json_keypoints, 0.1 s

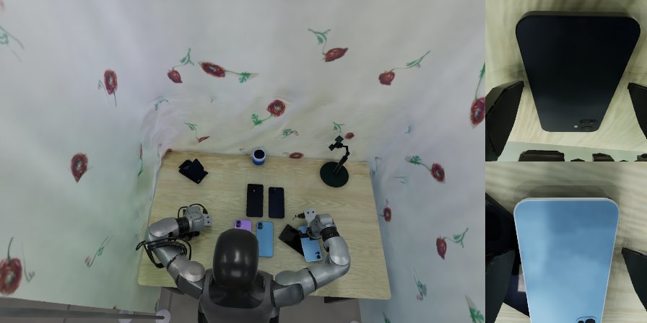R 249 -269 20, 8 1 -100, 20 -98 1, 81. L 226 239 17, -9 27 -96, -97 -26 2, 81. Camera -86 -6 1206, 48 3 -87, 9 -100 1
{"right": {"points": [239.5, -269.8, 140.0, 238.7, -219.2, 19.9, 259.2, -318.6, 20.8]}, "left": {"points": [237.1, 207.2, 132.2, 177.1, 226.1, 18.2, 274.5, 252.4, 16.0]}}

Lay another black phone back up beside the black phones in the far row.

{"right": {"points": [239.5, -269.8, 140.0, 238.7, -219.1, 19.9, 259.3, -318.8, 20.8]}, "left": {"points": [238.1, 207.3, 128.0, 178.1, 226.0, 13.8, 276.4, 252.2, 11.7]}}
